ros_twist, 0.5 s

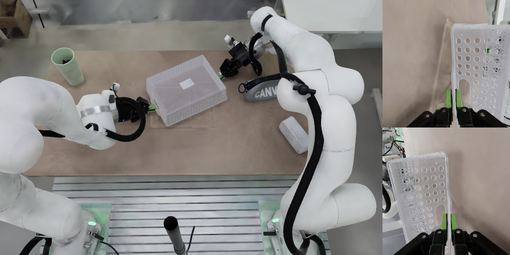R 585 -147 31, -41 77 -48, 23 -42 -88, 5. L 439 125 33, 41 -78 -48, 22 -42 88, 5. Camera -173 -26 1063, 45 0 -89, -1 -100 0

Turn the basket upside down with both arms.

right_twist: {linear: {x: 0.000, y: 0.000, z: -0.013}, angular: {x: -0.03, y: -0.01, z: 0.00}}
right_gripper: {position: 0.000}
left_twist: {linear: {x: 0.001, y: 0.001, z: -0.012}, angular: {x: 0.02, y: 0.01, z: 0.01}}
left_gripper: {position: 0.000}
